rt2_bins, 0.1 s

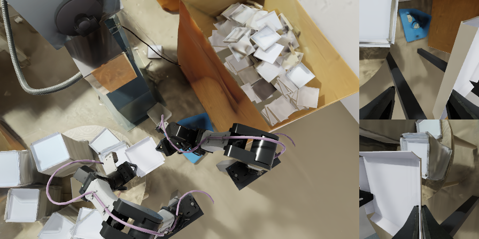R 256 100 271, 24 70 -67, 8 -70 -71, 2. L 241 246 278, 6 -45 -89, 3 -89 45, 56. Camera 146 71 1319, 16 -10 -98, -54 -84 0

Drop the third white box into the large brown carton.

0 128 128 128 128 128 128 255 127 131 136 128 127 128 95
